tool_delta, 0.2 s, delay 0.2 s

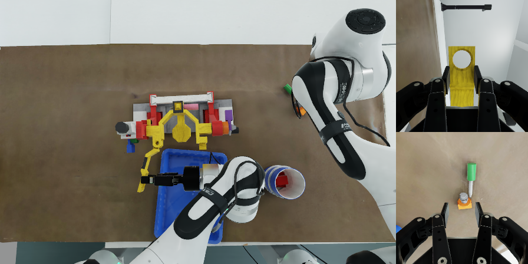R 362 725 239, 11 99 -7, 76 -4 65, 46. L -159 663 -65, -100 0 -1, 0 -100 0, 36. Camera 858, 0 99 12, 100 0 0

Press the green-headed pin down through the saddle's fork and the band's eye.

R548523547503496488501 L500500500500500500464
